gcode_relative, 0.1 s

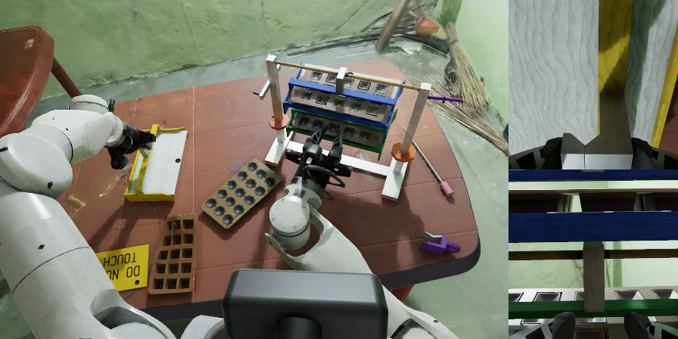R 528 -46 193, 94 -33 -1, -33 -94 -1, 29. L 571 464 106, 42 2 -91, -3 100 0, 33. Camera -4 -11 851, 54 17 -82, 9 -99 -14

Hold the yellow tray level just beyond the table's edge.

T1 G91 G1 X0.0 Y0.0 Z0.0 A0.0 B0.0 C0.0 S29.6
T2 G91 G1 X-0.4 Y0.0 Z4.8 A0.0 B0.1 C0.0 S0.0
